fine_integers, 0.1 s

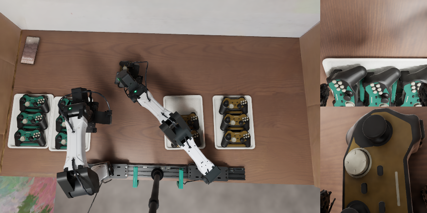R 500 181 32, 59 34 -73, -1 -91 -42, 91. L 252 313 145, 2 8 -100, -100 1 -2, 92. Camera 142 8 1147, 17 -1 -99, 2 -100 1
49967,18101,3174,-25897,2002,-8409,9072,25173,31334,14509,-21664,21847,652,9177

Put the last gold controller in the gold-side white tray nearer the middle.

51022,18208,3588,-25757,2150,-8545,9180,25166,31332,14499,-21654,21853,644,9180
